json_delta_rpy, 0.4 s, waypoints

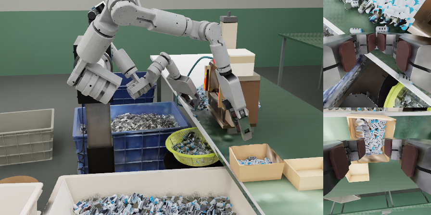R 597 -516 176, 35 8 -93, -1 100 8, 51. L 576 231 27, 48 40 -78, 62 -78 -2, 17. Camera 84 -1769 769, 13 93 -34, 99 -14 0

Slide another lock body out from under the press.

{"right": {"position": {"x": 0.5, "y": 0.0, "z": 0.2}, "rotation": {"roll": 0.5, "pitch": 0.4, "yaw": 0.5}, "grip": 0.50}, "left": {"position": {"x": -0.8, "y": -5.9, "z": 2.0}, "rotation": {"roll": -0.4, "pitch": 0.6, "yaw": -0.1}}}
